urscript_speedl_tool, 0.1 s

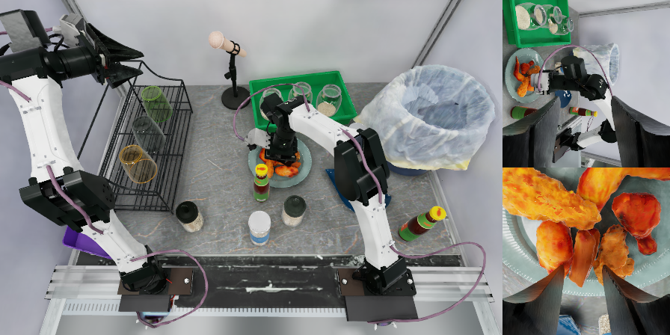R 99 810 496, -13 99 2, 8 -1 100, 38. L -282 440 539, 69 30 66, 39 -92 1, 48. Camera 860, -2 87 50, 100 3 0

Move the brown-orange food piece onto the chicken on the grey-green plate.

speedl(in_tool([0.021, 0.002, -0.154, 0.02, -0.02, 0.00]), a=5) # right
rq_move(146) # right
speedl(in_tool([0.000, 0.000, 0.000, 0.00, 0.00, 0.00]), a=5) # left
rq_move(115) # left
